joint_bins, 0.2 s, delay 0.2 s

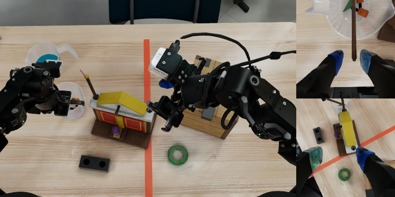R joints 44 45 -45 118 69 5 -66, 279 -15 292, 30 63 -72, 89 -46 -4, 47. L joints -46 -49 61 78 -65 21 71, 316 235 123, 12 3 -99, -7 -100 -4, 25. Camera 1 2 865, 43 0 -90, 0 -100 0

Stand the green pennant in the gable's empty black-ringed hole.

128 128 128 128 128 128 128 134 128 128 128 128 129 129 129 0
